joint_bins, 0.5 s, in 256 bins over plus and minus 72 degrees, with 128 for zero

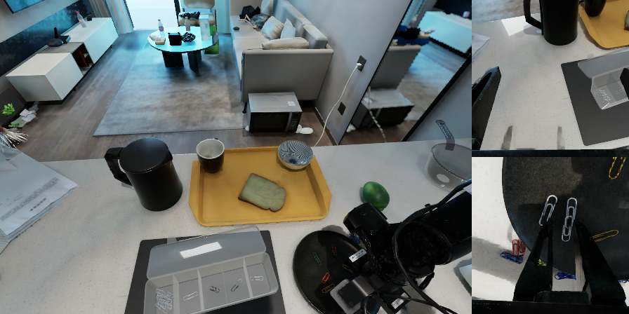R joints 19 118 -47 5 -7 -98, 269 -244 39, -3 -4 -100, 89 45 -5, 16. L joints 0 1 0 -4 -4 7, 148 322 285, 96 -7 -26, -10 -99 -8, 101. Camera 170 37 573, 68 -1 -74, 0 -100 0

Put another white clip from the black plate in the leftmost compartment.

128 128 128 129 128 128 40 128 128 128 128 128 128 255
